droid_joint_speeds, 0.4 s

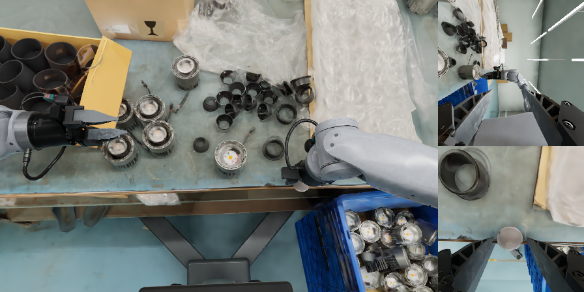R joints -11 -22 -20 -121 145 30 -62, 287 -223 13, 0 0 -100, 0 -100 0, 58. L joints 161 26 -117 -84 -118 45 -83, 351 188 235, 0 -100 0, 0 0 100, 57. Camera 101 -1 777, 36 -1 -93, -4 -100 0

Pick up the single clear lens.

[0.00, -0.01, 0.00, 0.01, 0.01, 0.00, 0.00, 0.61, 0.00, 0.00, 0.00, 0.00, 0.00, 0.00, 0.00, 0.32]
